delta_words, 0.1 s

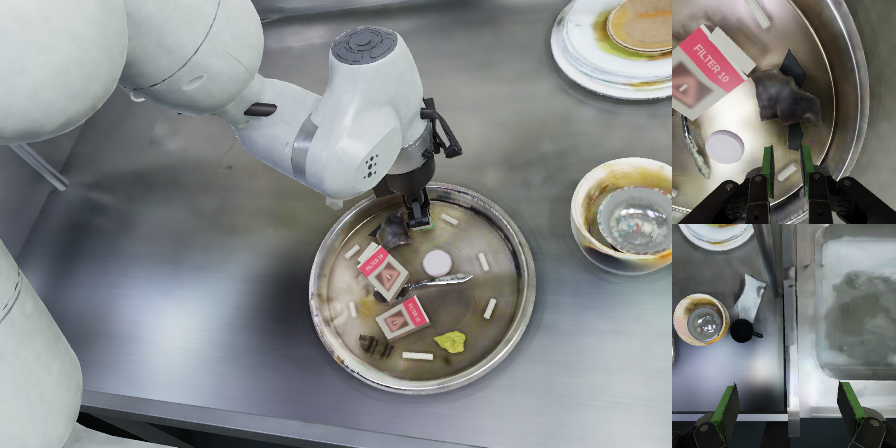R 417 337 260, 8 90 43, 98 0 -18, 88. L -70 696 502, 1 100 7, -6 -7 100, 27. Camera 721, -23 78 58, 96 28 0

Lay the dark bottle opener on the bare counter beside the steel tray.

R right 0 L left 2 down 15 away 11 tipaway 2 cw 1 close 1
